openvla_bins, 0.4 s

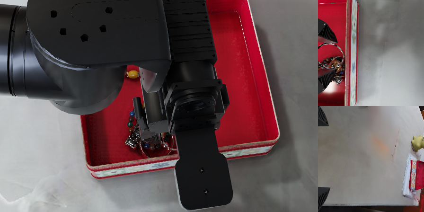R 451 -44 588, -28 -54 79, 93 -35 9, 94. L 24 32 663, 0 32 95, -99 14 -5, 46. Camera 718, 0 -32 -95

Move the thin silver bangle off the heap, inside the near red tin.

128 128 128 128 128 128 255 139 126 140 113 129 121 81
